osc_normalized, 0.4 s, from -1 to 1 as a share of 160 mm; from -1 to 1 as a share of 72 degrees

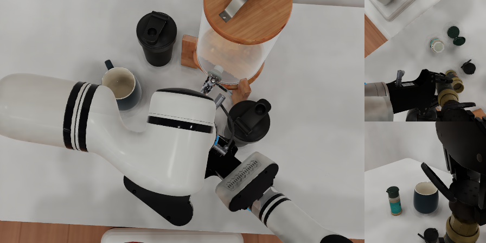R 284 -56 146, 63 52 -57, 64 -77 1, 36. L 285 -54 244, 20 -16 -97, 62 79 0, 40. Camera 154 3 865, 24 -3 -97, -1 -100 3

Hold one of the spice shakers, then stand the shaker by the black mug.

[0.001, -0.002, -0.002, 0.001, -0.001, 0.000, 1.00, 0.005, 0.000, -0.052, 0.001, -0.001, 0.000, 1.00]
